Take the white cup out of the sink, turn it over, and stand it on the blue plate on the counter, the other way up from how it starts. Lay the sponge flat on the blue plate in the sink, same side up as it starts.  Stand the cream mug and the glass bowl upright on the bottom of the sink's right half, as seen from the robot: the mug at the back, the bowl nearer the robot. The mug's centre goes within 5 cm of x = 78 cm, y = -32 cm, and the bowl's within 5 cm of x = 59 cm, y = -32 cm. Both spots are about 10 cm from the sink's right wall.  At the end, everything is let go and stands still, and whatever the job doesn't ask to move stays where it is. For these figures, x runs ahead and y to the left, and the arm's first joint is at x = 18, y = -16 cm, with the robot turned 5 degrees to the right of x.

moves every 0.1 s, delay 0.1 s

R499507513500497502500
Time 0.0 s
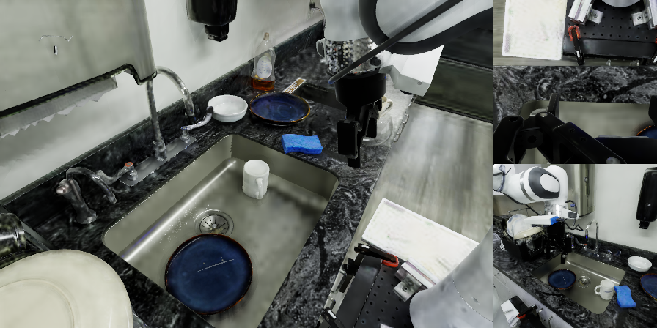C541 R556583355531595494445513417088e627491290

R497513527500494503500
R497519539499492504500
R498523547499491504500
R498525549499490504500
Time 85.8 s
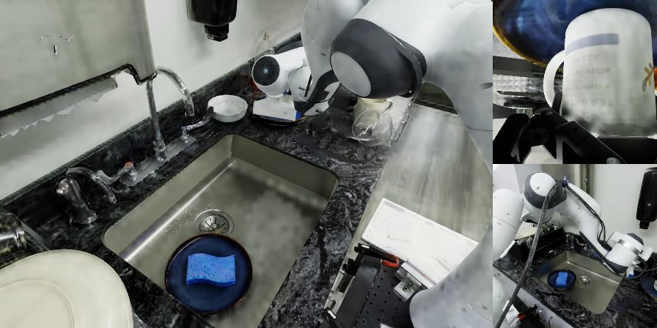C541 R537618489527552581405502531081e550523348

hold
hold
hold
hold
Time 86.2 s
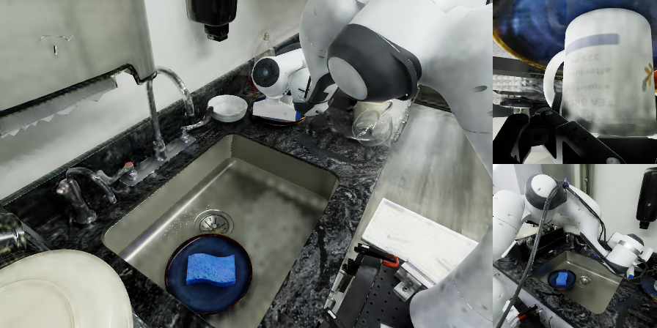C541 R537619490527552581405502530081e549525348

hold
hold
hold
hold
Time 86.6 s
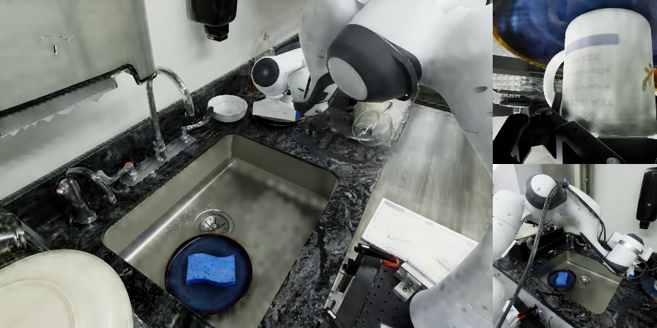C541 R537619490526552581404503529081e549524348

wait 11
R500499500500500500514
R500499500500500500507
R500499500500500500507
hold
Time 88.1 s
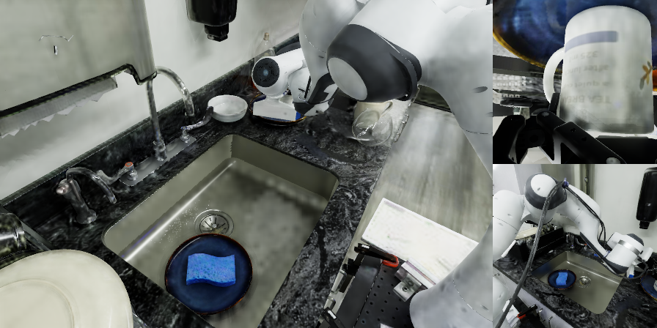C541 R537619490527552581405503530087e549524348

R499502498
R499503498
R499504498
R500504498
R500503499
R500503499
R500503499
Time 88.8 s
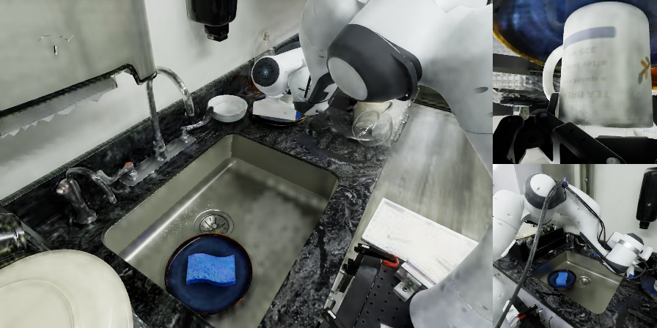C541 R537618490527552581404503529088e549524347

R497495488
R494487478
R491478467
R491472461
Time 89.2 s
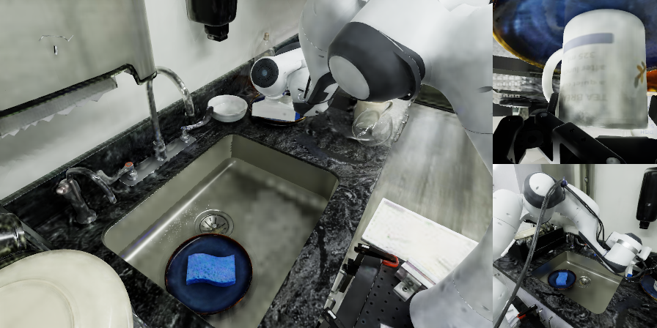C541 R535618487526552581404503529088e549522346

R502467462497504504500
R514466465495508506500
R531469475491511509500
R541474481488513511500
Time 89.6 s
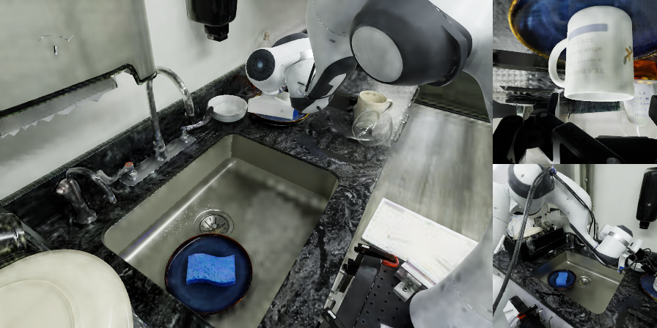C541 R534610478528553580405501532088e553514339

R546481485486513512460
R547486488486513513460
R548490489486513513460
R547493490487513513464
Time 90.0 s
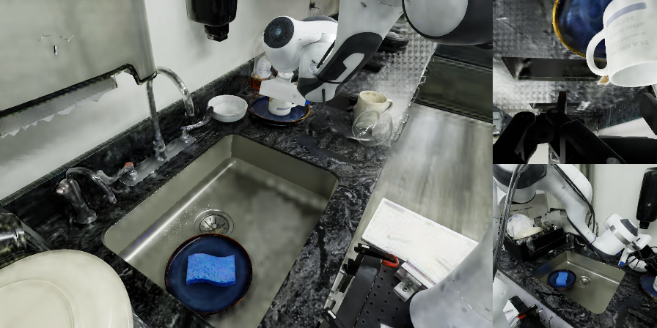C541 R547604475532565569411495545069e565504339

R546495490487513513474
R545497490487513513484
R545498490487513513494
R544498491488513513500
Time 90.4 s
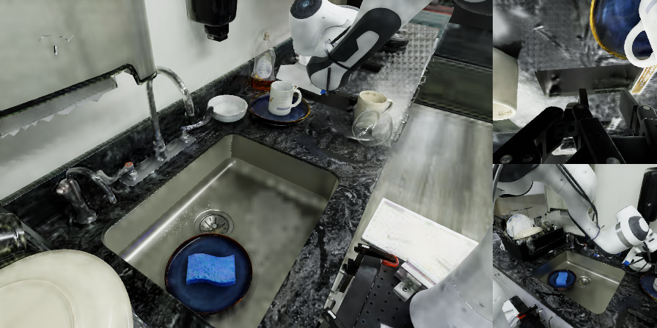C541 R561603473532576556419491558037e575499340

R545498491488513513500
R545498492488513513500
R545499492488513514500
R544499493489513514500
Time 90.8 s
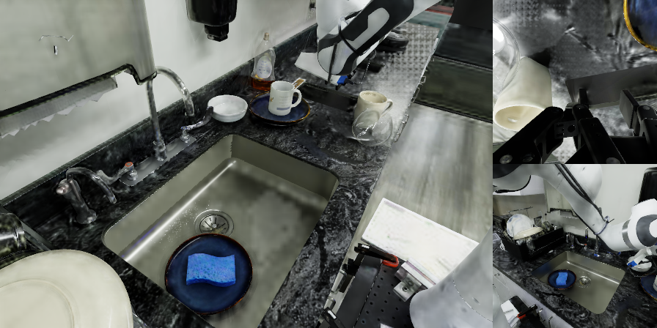C541 R575602471529586542429490570037e583497341

R544498494489513513500
R543498495489513513500
R543497497489513513500
R543496500489514513500
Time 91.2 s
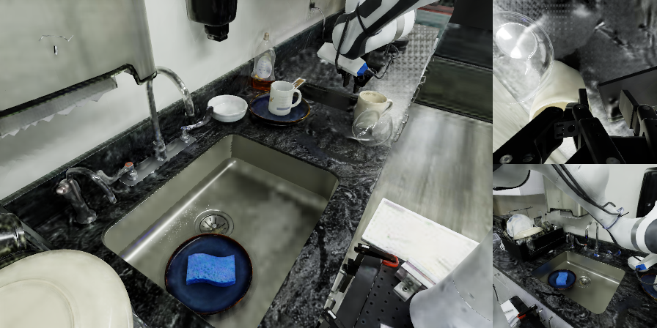C541 R589603467522593528440490580037e589495342

R543496501489514512500
R543496503490514512500
R540498505491513511500
R536500507492511510500
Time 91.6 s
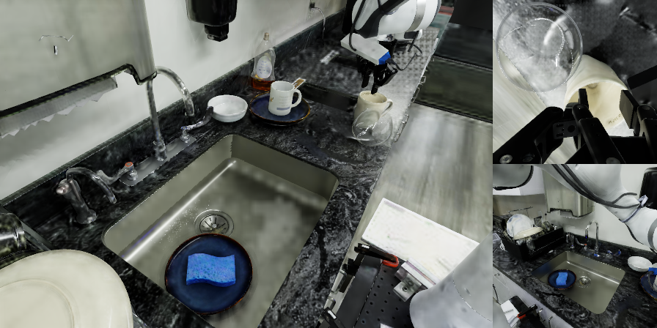C541 R603602464514598514453494588037e593495343

R530502509493510508500
R519503511495507505500
R515504512496506504500
R513504512496505504500
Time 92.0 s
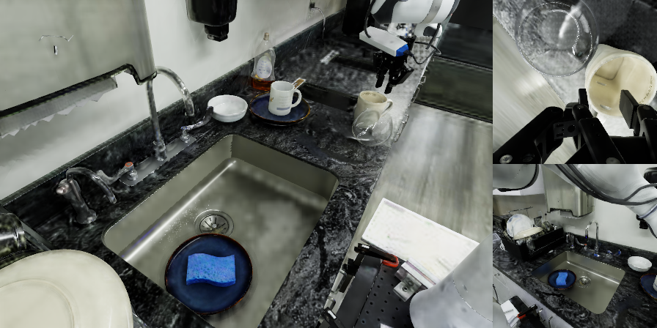C541 R611601463507600507461497592037e596496346

R514504511496505504500
R515504511497505504500
R514503512498505504500
R513503511498505504500
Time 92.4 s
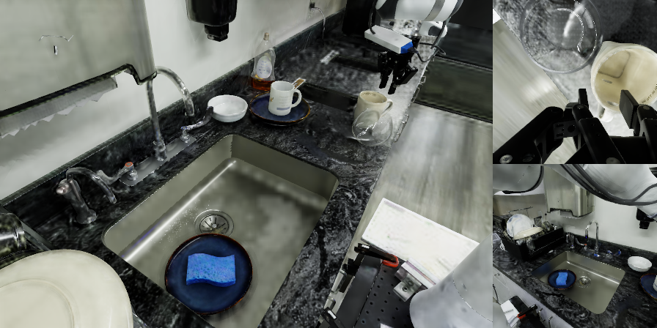C541 R614601462504600503465499594037e596498348

R513503511498504503500
R512503511498504503500
R509503512499503502500
R506503512499503502500
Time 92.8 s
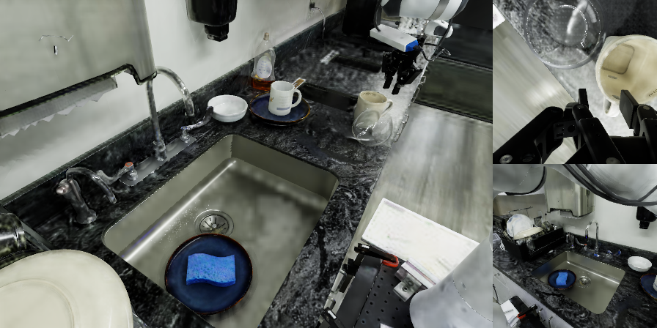C541 R617601462502600500468500595037e597498349

R504503512
R503503512
R503504512
R504504512
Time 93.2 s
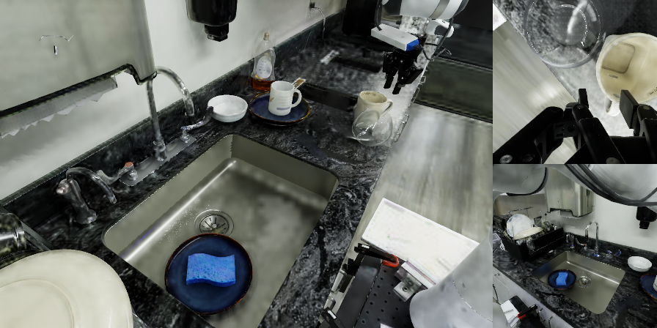C541 R617601462501600500468501595037e597499350

R504504510
R503503507
R502501504
hold
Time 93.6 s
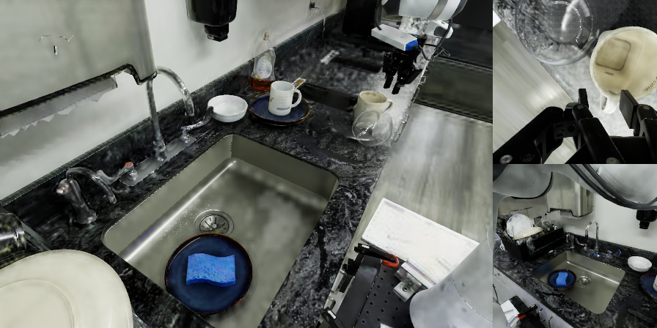C541 R619602465500600500470500595037e596501353

R499498500
R499498498
R499499498
R499499498
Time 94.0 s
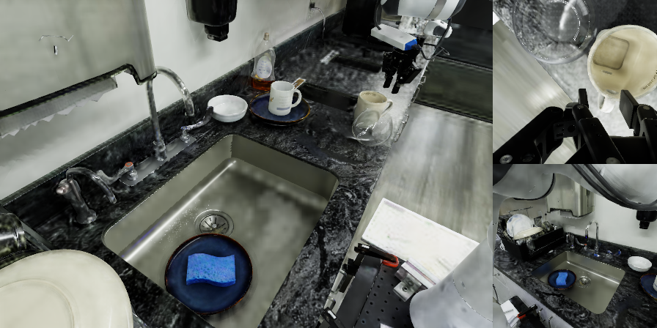C541 R619602466500600500470500595037e596501354

R499499498
R499499498
R499499498
R499499498
R499499498
R499499498
R499499498
R499499498
R500499498
R500500498
R500501498
R500501498
R500501498
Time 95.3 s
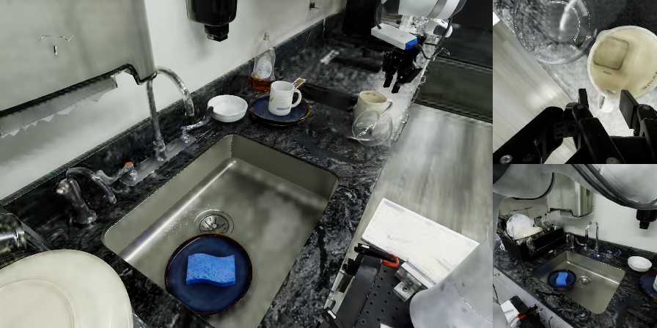C541 R619602465500600500470500595037e596501353

hold
hold
hold
hold
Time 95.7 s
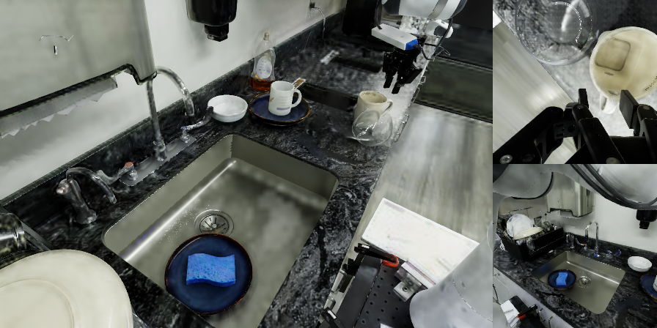C541 R618602465500600499470501595037e597501353

hold
R499502499501492499500
R498503497501484499500
R497505495501478499500
R498505495501475499500
R500515496501477499500
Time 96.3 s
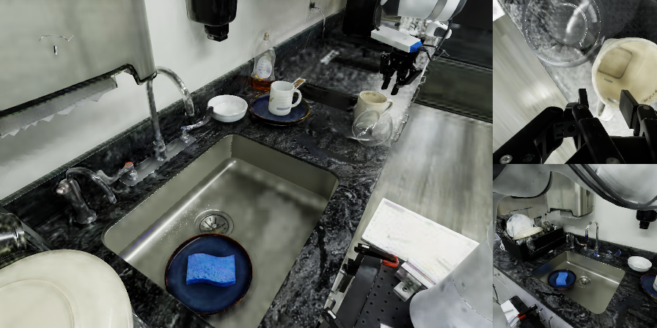C541 R617603463499600499456500590037e597500352

R502525497501481499500
R505533499501488498500
R506538501501493498500
R507536503501497498500
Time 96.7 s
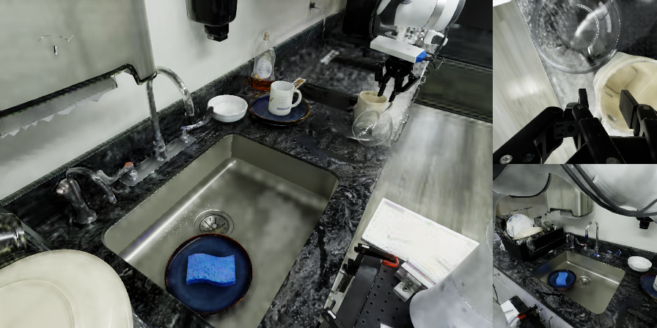C541 R615609461499600499440500580037e597500352

R507534506
R506524507
R505515509
R505508509
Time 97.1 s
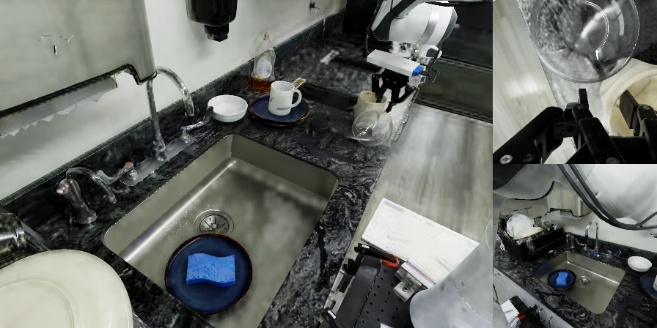C541 R616617460500600499438501579037e596502354

R505505509
R505505509502500500463
R505505509502500500463
R504505507501500500466
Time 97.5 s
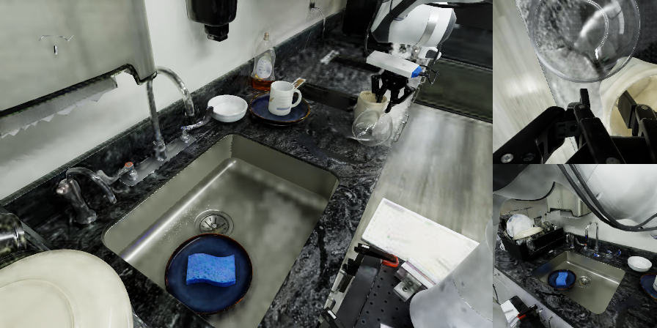C541 R616617461500600499438500579029e596502355

R503504505500501500476
R502503504500500499486
R501503501499500499492
R501503501499500499493
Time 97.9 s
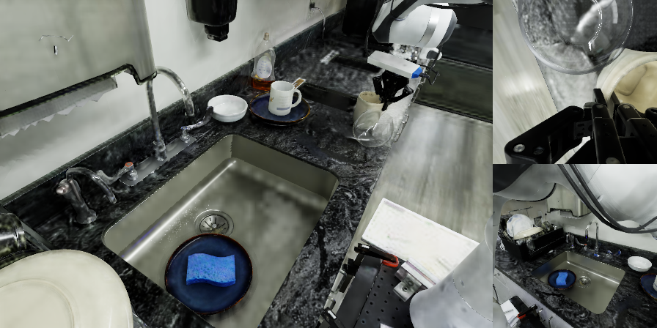C541 R617617462499600501439499579008e596502355

R501503501499500499493
R501503501
R501503501
R501503501
R501503501
R501503501
R501503501
R498490504
R494477507
R491465510
R488454512
R491459509
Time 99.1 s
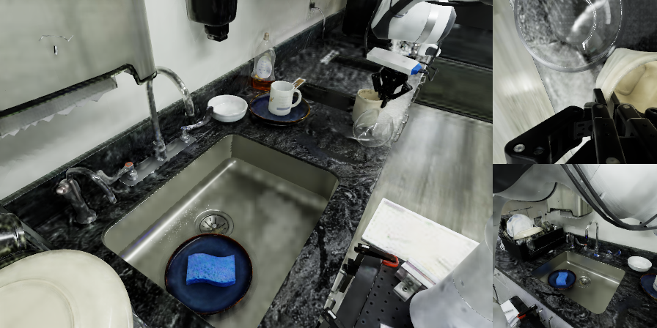C541 R615614464499600501438499578008e596502355

R494469504
R497479499
R499484496
R499485495
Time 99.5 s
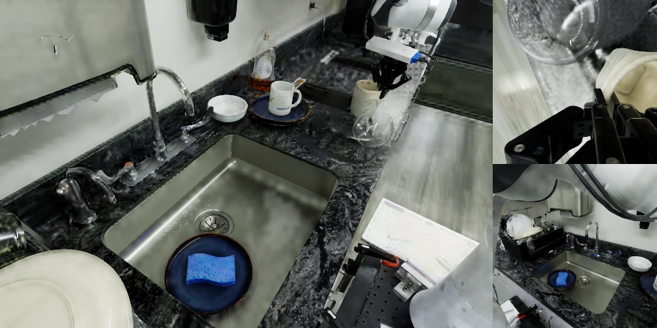C541 R613609467498600501438498578008e596502355

R499485496
R499486497
R499488497
R500492497
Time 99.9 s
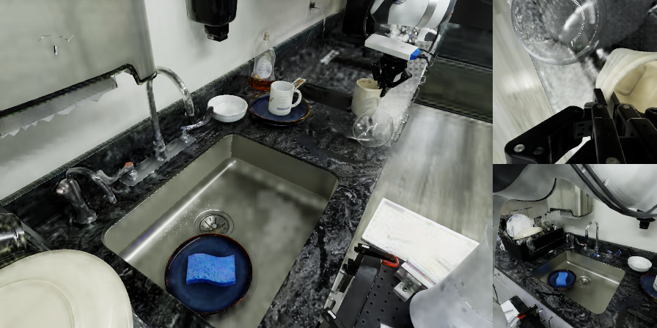C541 R613607466500600500438500579008e596502355

R501496497
R501500498
R501503498
R500503499
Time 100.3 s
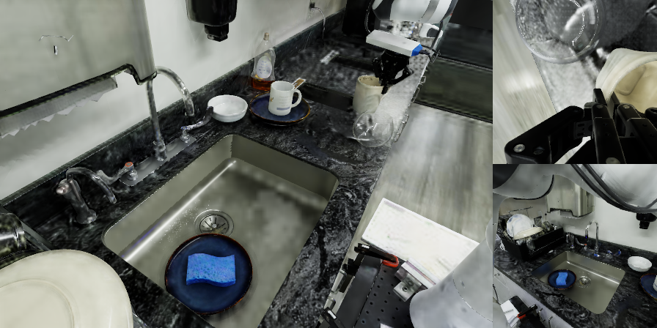C541 R613604466500600500439500579008e596501354

R500503499
R500503499
R500503500
R500502500
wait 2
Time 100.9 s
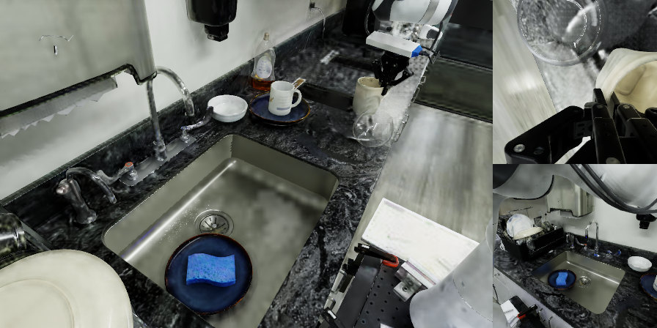C541 R613605465500600500439501579008e596501354

hold
hold
hold
hold
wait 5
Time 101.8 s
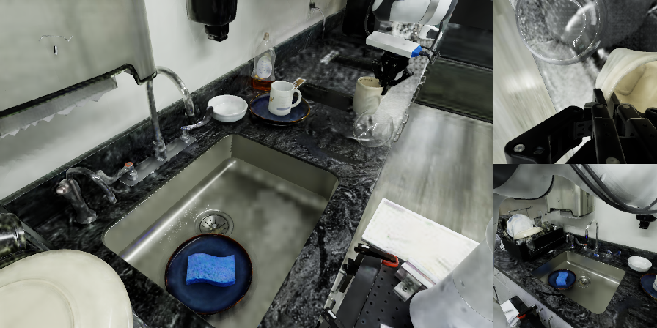C541 R613605466500600500439500579008e596501354

R486498505
R473496509
R460494511
R453492512
R451493508
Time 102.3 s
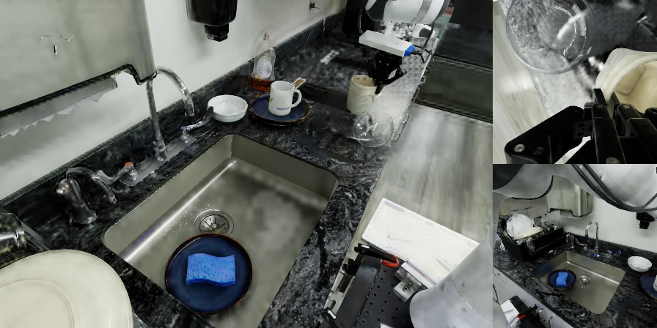C541 R606604467500600501438500578008e594501353

R453494502
R457496494
R459496487
R462496479
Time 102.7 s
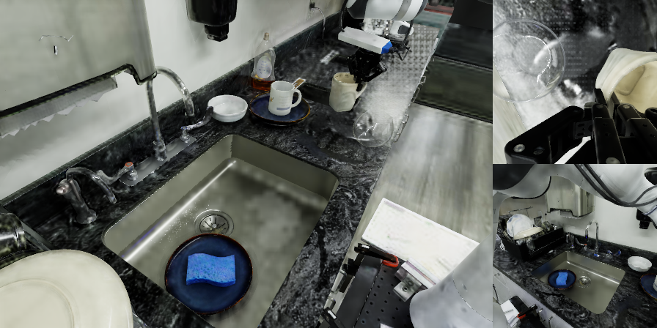C541 R591604467500600502438499578008e590501352

R463496472
R463495467
R464495466500502501493
R464495466
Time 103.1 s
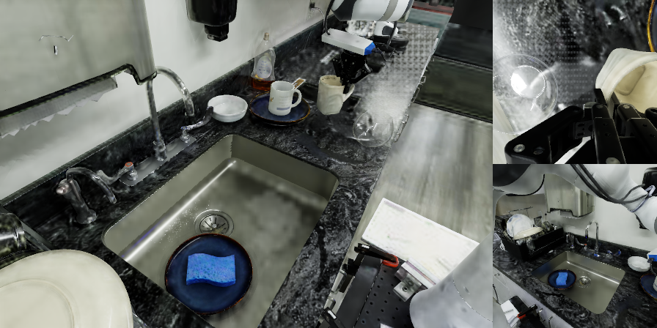C541 R579604461501600500438500578008e588499348

R464495466
R464496466
R464496467
R464496467501502502493
